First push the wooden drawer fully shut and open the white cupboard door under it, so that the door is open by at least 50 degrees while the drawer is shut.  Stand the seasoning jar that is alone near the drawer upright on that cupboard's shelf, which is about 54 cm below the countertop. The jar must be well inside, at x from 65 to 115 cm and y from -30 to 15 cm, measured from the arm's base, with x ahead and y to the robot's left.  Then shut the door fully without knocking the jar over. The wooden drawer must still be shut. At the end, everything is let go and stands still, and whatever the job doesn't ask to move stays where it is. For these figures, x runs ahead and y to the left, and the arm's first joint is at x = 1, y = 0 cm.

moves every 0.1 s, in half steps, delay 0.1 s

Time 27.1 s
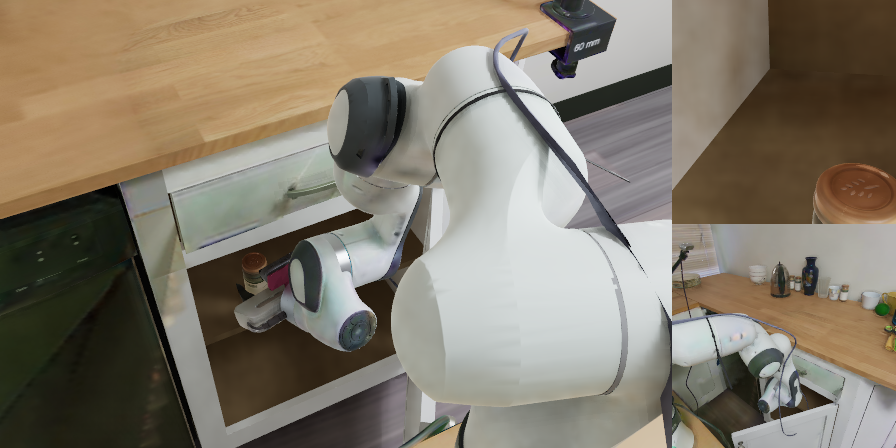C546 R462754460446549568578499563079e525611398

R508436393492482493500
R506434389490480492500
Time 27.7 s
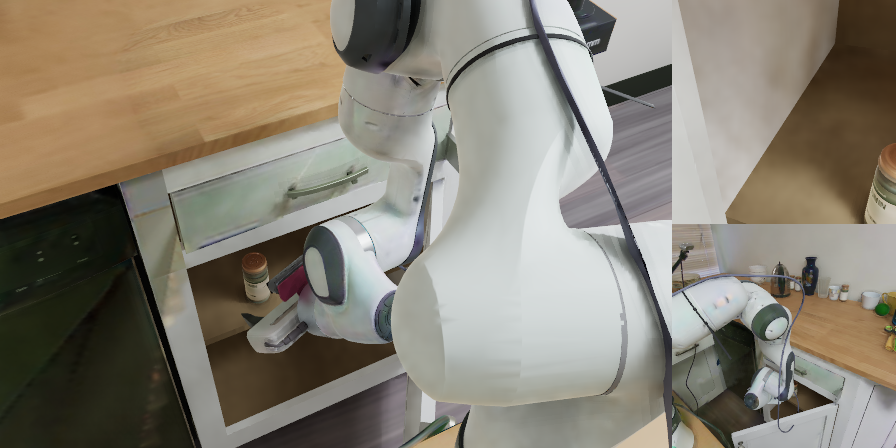C546 R468735431441563550566501575079e525580401

R566446476486500493500
R545462488490500498500
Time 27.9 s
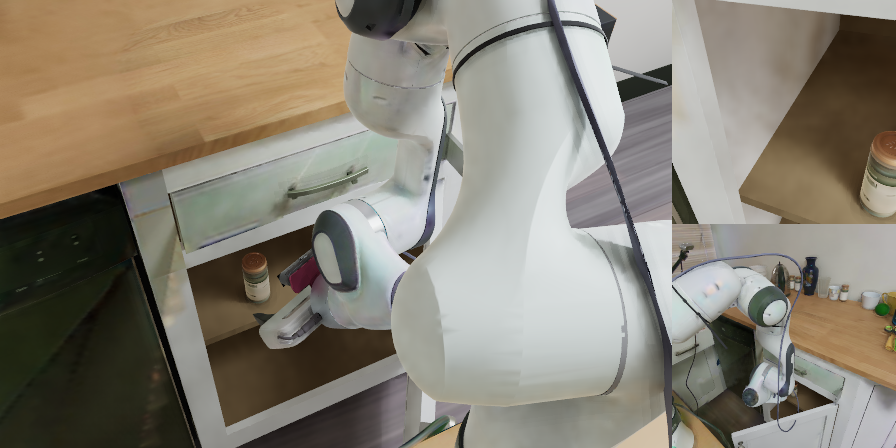C546 R476728428443568546565503576079e527570399

R511486490e492482493
R500498491e482494495
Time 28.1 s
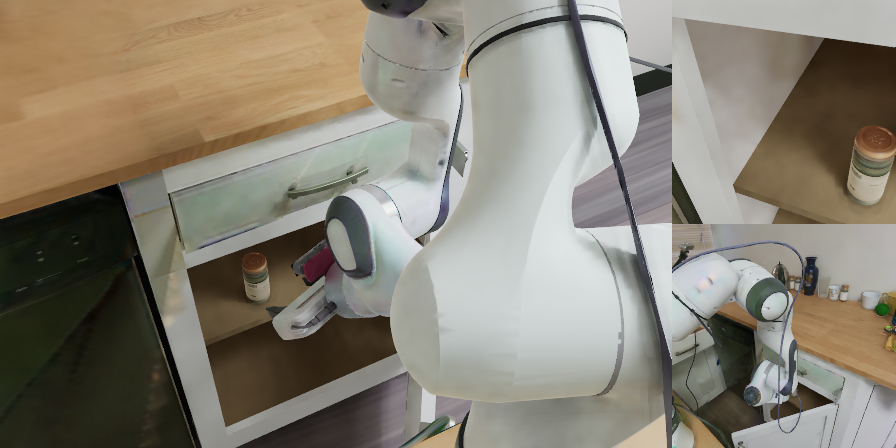C546 R479725427443569545565505576079e529566399

hold
hold
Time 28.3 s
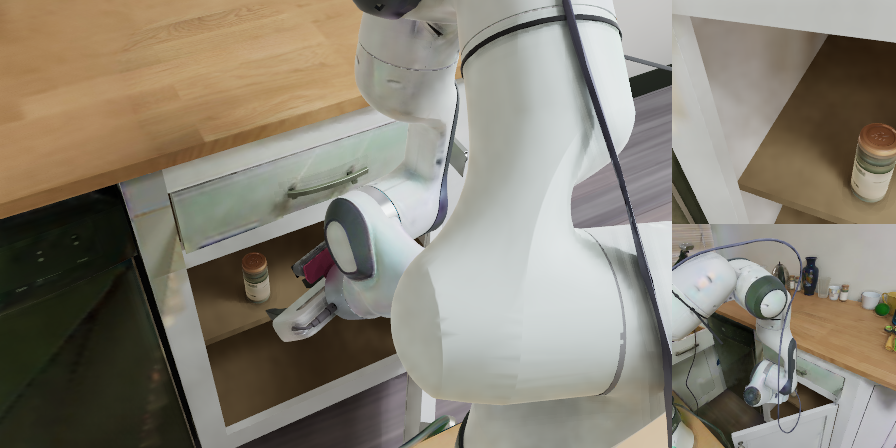C546 R479725426443569544565505576079e528566398

R505498502
hold
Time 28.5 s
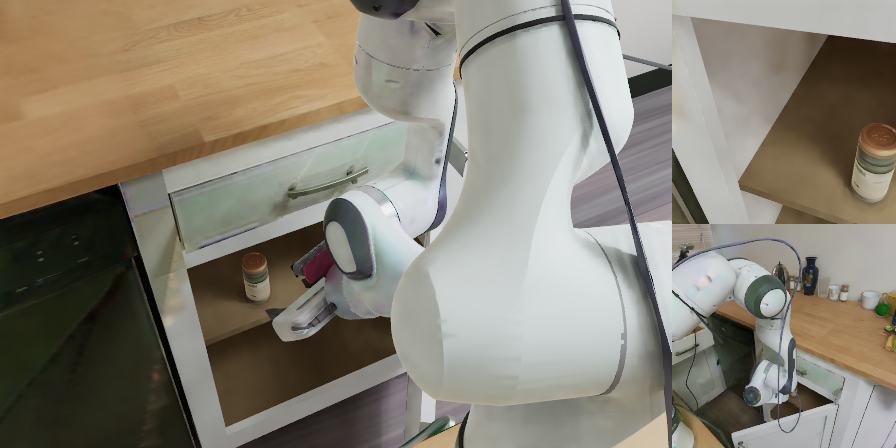C546 R479725426443569544565505576079e527566398

R497498497
R497498497
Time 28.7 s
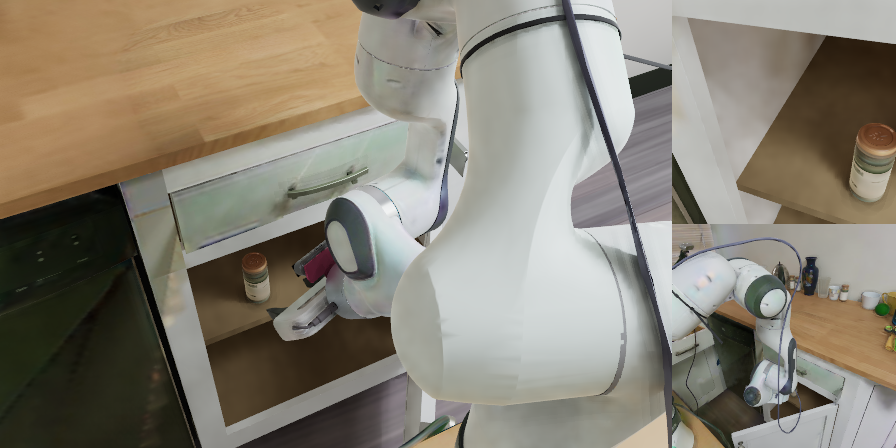C546 R479725427443569544565505576079e528565398

hold
hold
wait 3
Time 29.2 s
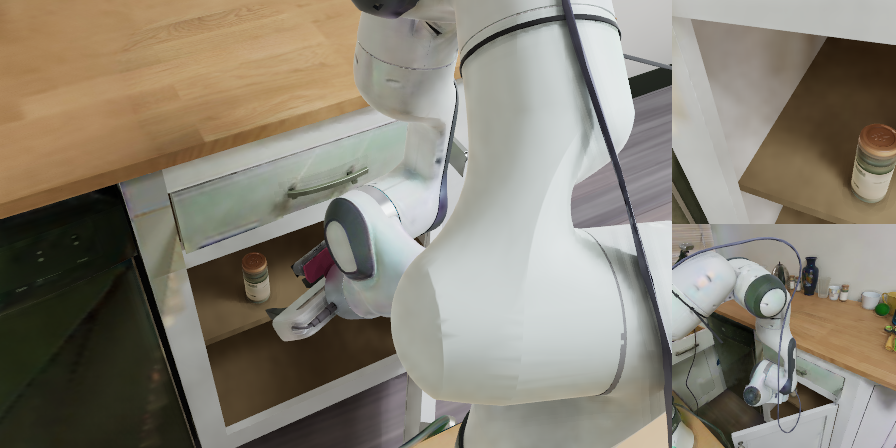C546 R479725426443569544565505576079e528565398

hold
hold
R515486495497498497460
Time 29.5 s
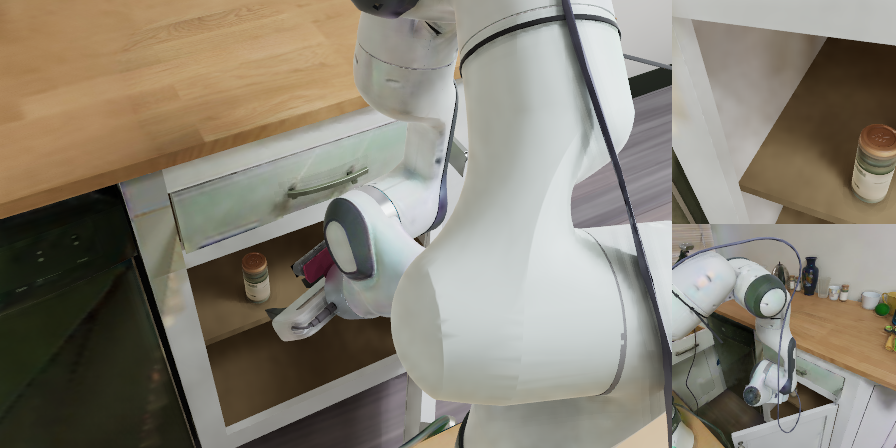C546 R479725426443569544565506576079e527565398

R531472490496494495460
R560440483490490492460
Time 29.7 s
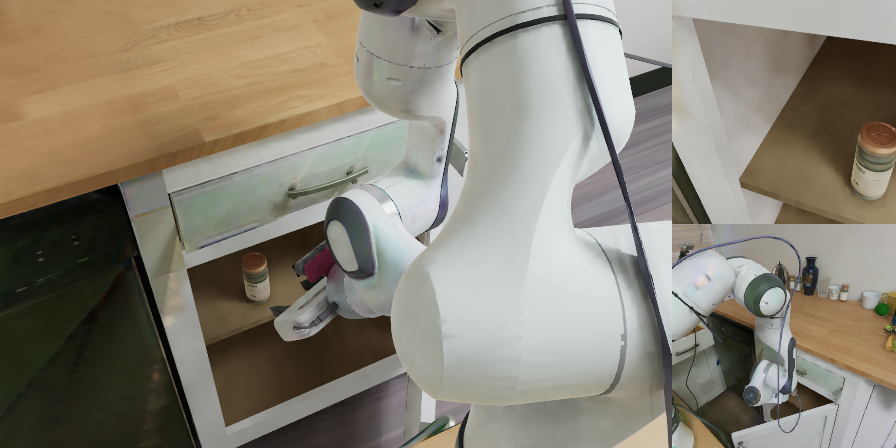C546 R481723425443570543564506576056e528563397

R580422478486488489460
R598420474485492487467
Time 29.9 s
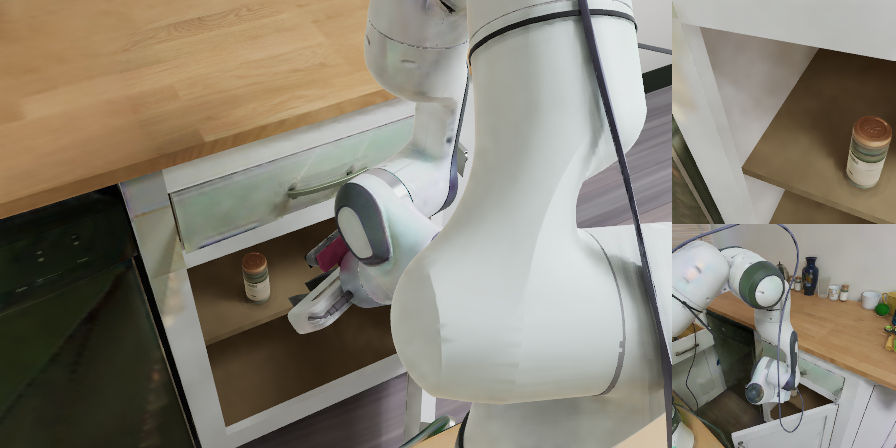C546 R487717424444574538562506578025e531556395

R599428476488496488484
R606452473488502488500e524438460
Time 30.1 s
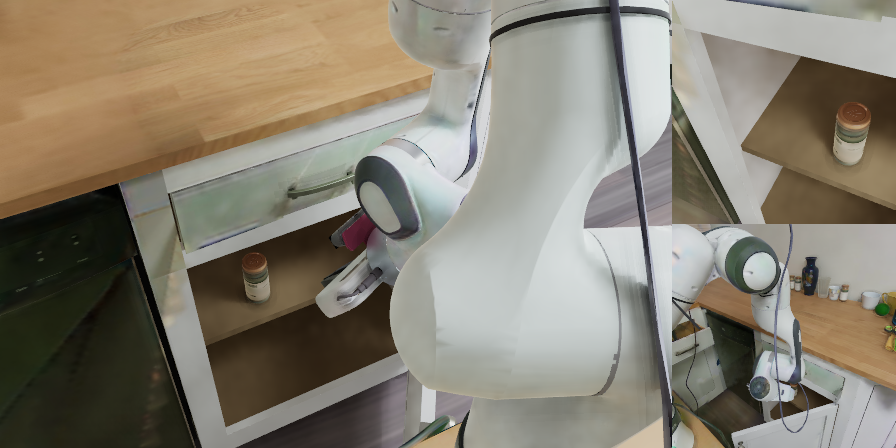C546 R498709422448579533560507579000e535546390

R613462478488508488500e521448464
R618468483490510487500
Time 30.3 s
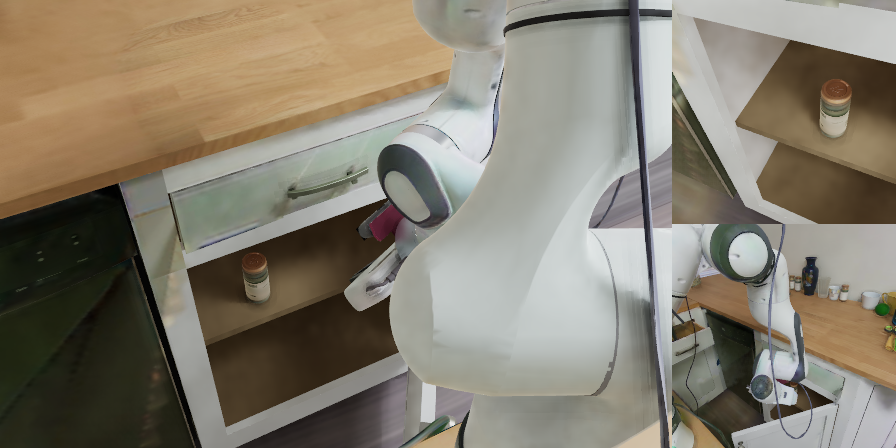C546 R510704419452582530562508578000e538540386

R617472481490510487500
R623484485493508490500
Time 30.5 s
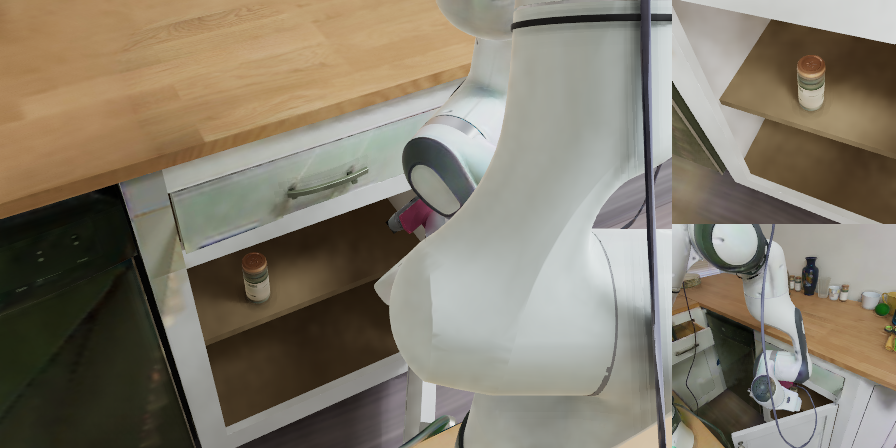C546 R522701417457586529566507575000e540535383

R620494484495506494500
R597518486
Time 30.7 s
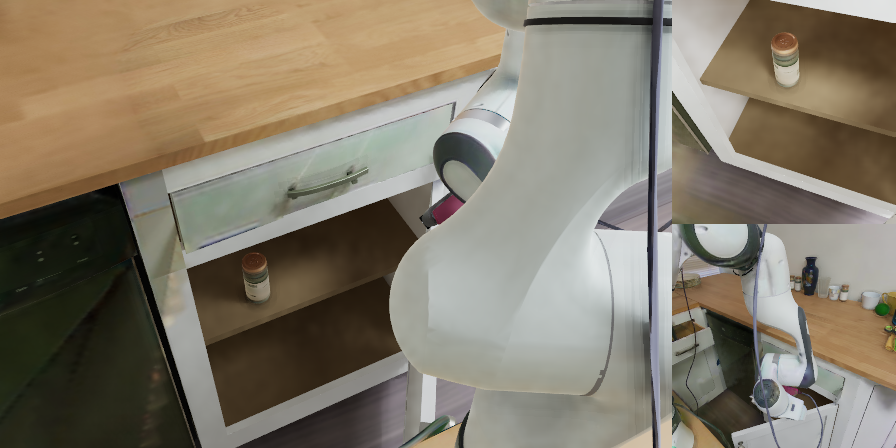C546 R535699416461588528568507573000e545533381

R575536490
R533566496
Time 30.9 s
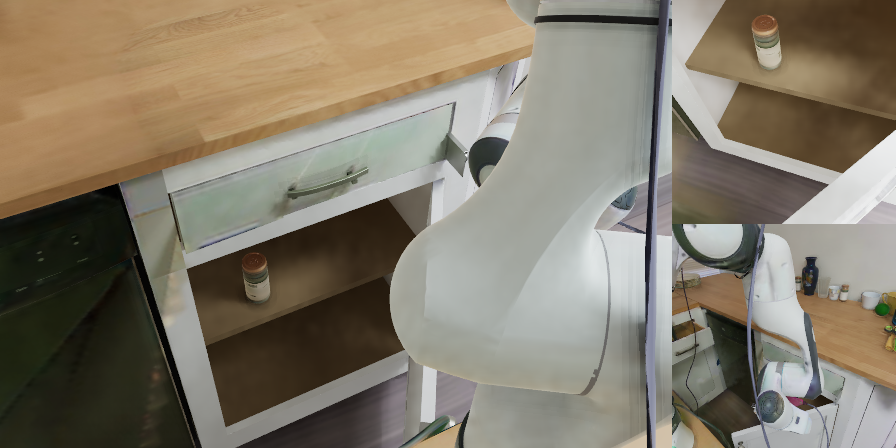C546 R544700414462588528569507572000e549534381

R510582502
R485578507e484570551
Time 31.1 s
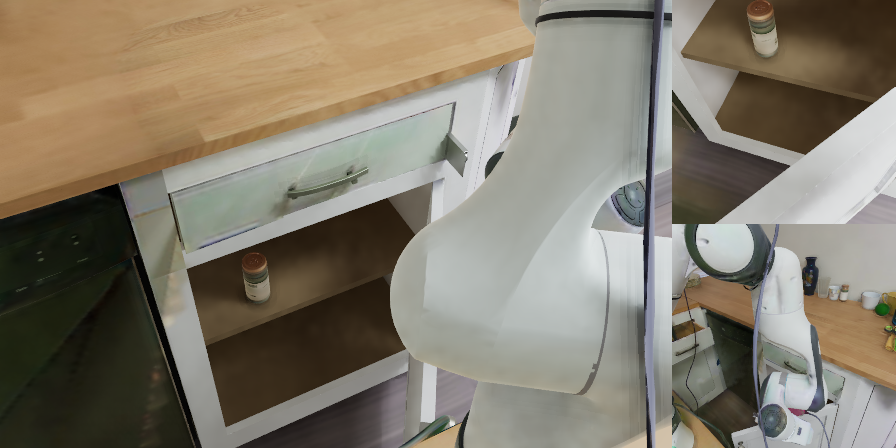C546 R547707413462588528569507572000e551540385

R479564507e476560540
R475536507
